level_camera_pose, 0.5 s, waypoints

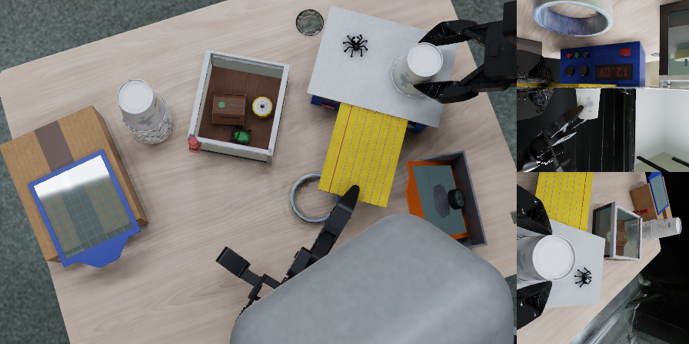R 246 1085 339, -76 64 9, 12 1 99, 61. L 148 1143 152, 51 0 86, 0 -100 0, 4. Camera 1233, 0 99 16, 100 0 0
R562771335424564509512501599061 L537786288551500586500400500004

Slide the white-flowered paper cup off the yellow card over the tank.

R562771335424564509512501599058 L537785288551500586500400500000
